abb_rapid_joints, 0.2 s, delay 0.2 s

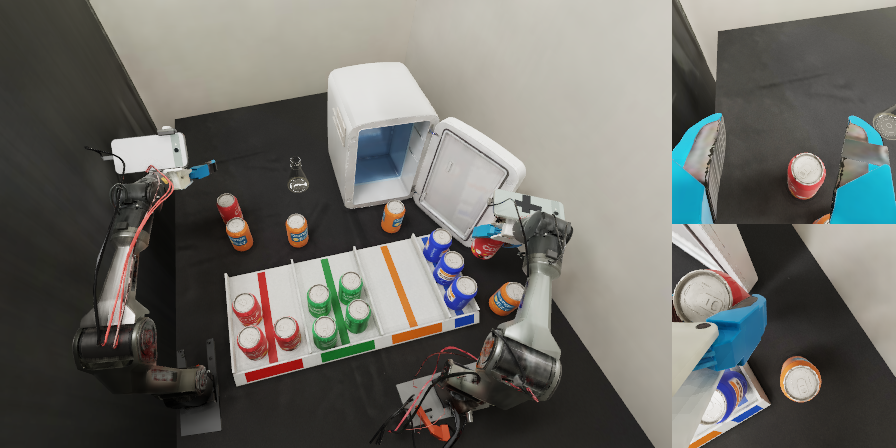R joints -44 78 -74 6 58 128, 354 -453 185, 50 -19 -84, -33 -94 2, 71. L joints 78 85 -85 0 39 137, 508 354 301, 82 8 -57, 9 -100 -2, 74. Camera -131 -11 971, 56 -2 -83, -1 -100 2
T_ROB_R: MoveAbsJ [-44.0,78.3,-74.2,6.3,57.9,128.1], vmax, fine, tool0;
T_ROB_R: g_MoveTo 70.6;
T_ROB_L: MoveAbsJ [78.0,85.4,-84.9,0.1,39.1,137.0], vmax, fine, tool0;
T_ROB_L: g_MoveTo 73.8;

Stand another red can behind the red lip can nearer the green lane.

T_ROB_R: MoveAbsJ [-38.2,77.2,-83.3,4.8,64.6,129.6], vmax, fine, tool0;
T_ROB_R: g_MoveTo 41.0;
